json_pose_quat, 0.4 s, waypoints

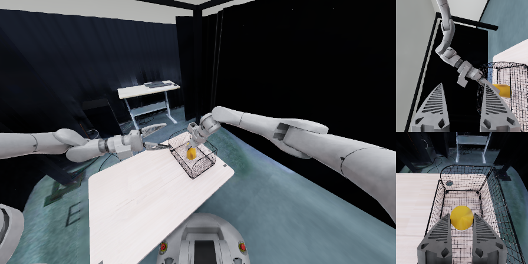R 605 79 119, 38 32 -87, 63 -78 0, 69. L 486 194 323, 38 -92 -10, -18 3 -98, 119. Base. Camera 51 26 694, 79 0 -62, 0 -100 0
{"right": {"position": [0.605, 0.079, 0.119], "rotation": [0.088, -0.910, -0.324, -0.242], "gripper": 0.069}, "left": {"position": [0.486, 0.194, 0.323], "rotation": [0.077, -0.199, 0.713, -0.668], "gripper": 0.119}, "base": [0.000, 0.000, 0.000]}

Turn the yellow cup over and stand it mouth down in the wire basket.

{"right": {"position": [0.605, 0.081, 0.113], "rotation": [0.089, -0.911, -0.324, -0.241], "gripper": 0.042}, "left": {"position": [0.487, 0.195, 0.323], "rotation": [0.076, -0.203, 0.711, -0.669], "gripper": 0.120}, "base": [0.000, 0.000, 0.001]}
